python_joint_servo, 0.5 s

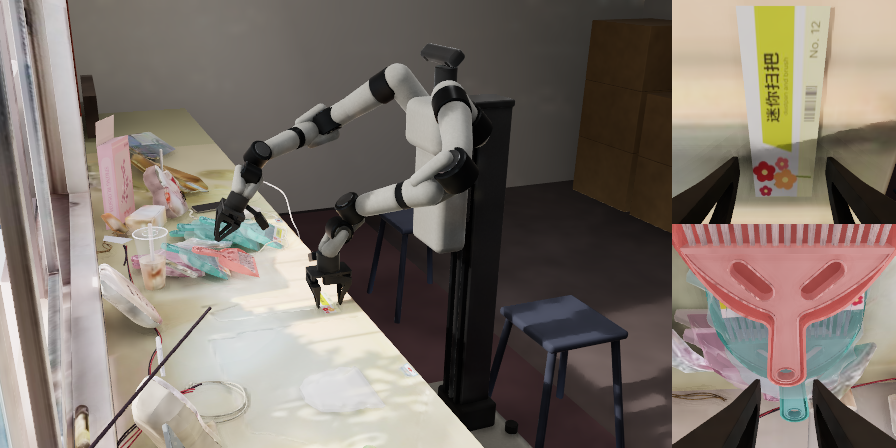R joints -48 34 -47 -85 -78 -36 -53, 588 -147 107, 51 -7 -86, 14 99 1, 33. L joints -47 53 -72 -112 -11 48 -56, 380 175 16, -1 0 -100, -100 3 1, 54. Camera 927 1693 812, -33 -88 -34, -94 35 0
right.servo_j([-0.830, 0.589, -0.828, -1.481, -1.367, -0.625, -0.929])
right.gripper.move(0.033)
left.servo_j([-0.812, 0.932, -1.259, -1.963, -0.186, 0.838, -0.970])
left.gripper.move(0.054)

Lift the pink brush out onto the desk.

right.servo_j([-0.818, 0.555, -0.826, -1.434, -1.414, -0.625, -0.911])
right.gripper.move(0.034)
left.servo_j([-0.879, 0.913, -1.257, -2.013, -0.194, 0.826, -0.997])
left.gripper.move(0.049)
